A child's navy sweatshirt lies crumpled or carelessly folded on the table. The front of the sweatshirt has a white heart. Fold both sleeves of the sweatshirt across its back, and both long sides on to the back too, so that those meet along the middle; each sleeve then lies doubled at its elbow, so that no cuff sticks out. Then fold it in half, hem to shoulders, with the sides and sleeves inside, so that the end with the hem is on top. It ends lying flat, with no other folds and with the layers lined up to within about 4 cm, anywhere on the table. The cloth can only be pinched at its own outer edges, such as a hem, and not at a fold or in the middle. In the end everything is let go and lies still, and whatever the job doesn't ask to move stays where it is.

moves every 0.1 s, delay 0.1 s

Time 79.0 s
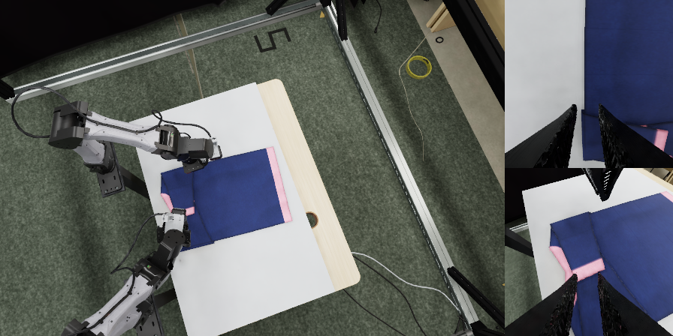C576 R446796276506568573599503490031 L461796323523597506524500403033

R503495509505500497500
R503495508505500497500
R502496507504500497500
R502497506504500497500
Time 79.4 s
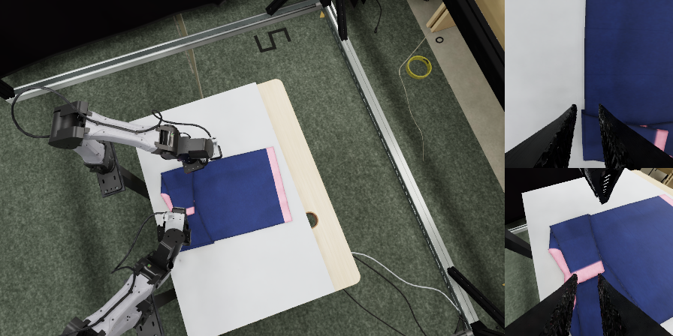C576 R446795277507567574599502489031 L461796323523597506524500403033

R502496506503500498500
R502496505503500498500
R502496504
R501497502
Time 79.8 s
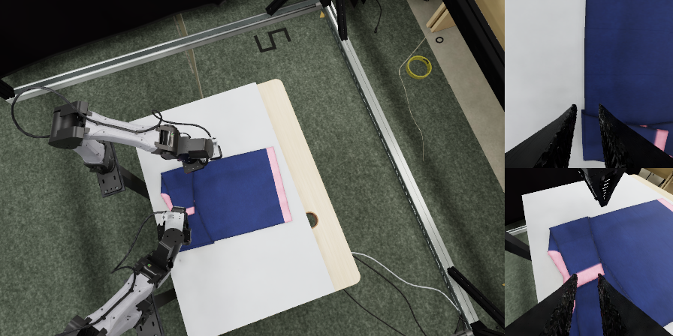C576 R446795278508565576599501489031 L461796323523597506524500403033

hold
hold
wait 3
R499506501 L501506501
R498510502 L502512502
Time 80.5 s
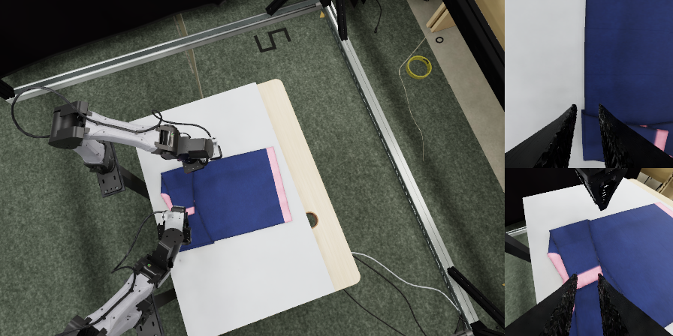C576 R447794279508564577599500489031 L461796323523597506524500403033

R498517502 L504518502
R499518502 L505522502
R501515504 L506521502
R502509505503500498500 L506516502
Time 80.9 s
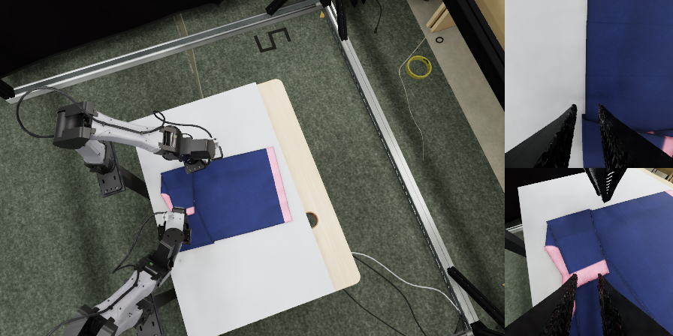C576 R445801278507566575599501490031 L461801324521598506525500403033

R504504507504500498500 L506512501
R504503506504500498500 L505510500
R503504505503500499500 L504510500
R502505503 L503511500
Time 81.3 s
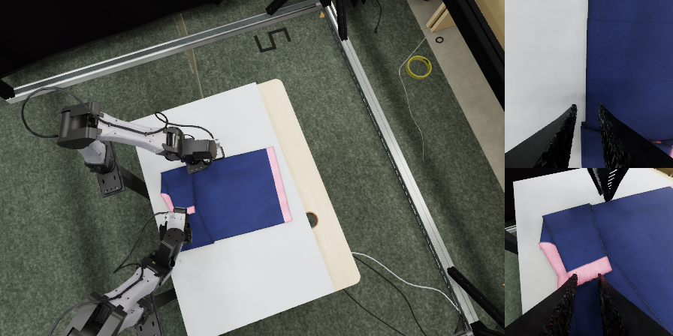C576 R445805279507565575599501490031 L462803324522597506525500403033

R501504502 L502510500
R500506500 L501509500
R499508499 L501507500
R499508498 L501506500
